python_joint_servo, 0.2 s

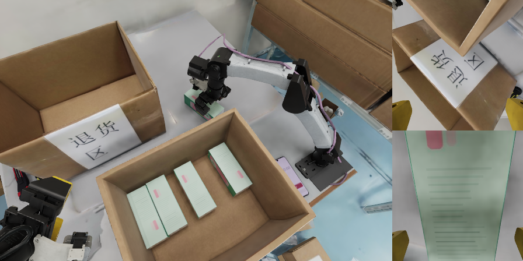R joints 33 137 129 -79 0 17, 400 -223 80, 5 2 -100, 27 -96 -1, 94. L joints -53 73 104 -79 -11 96, 191 276 369, 54 -42 -73, -36 67 -65, 83. Camera 10 86 777, 40 -24 -88, -52 -86 0
right.servo_j([0.570, 2.388, 2.250, -1.378, 0.004, 0.297])
right.gripper.move(0.094)
left.servo_j([-0.933, 1.269, 1.817, -1.386, -0.183, 1.680])
left.gripper.move(0.083)

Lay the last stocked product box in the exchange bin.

right.servo_j([0.569, 2.453, 2.269, -1.384, 0.000, 0.298])
left.gripper.move(0.082)
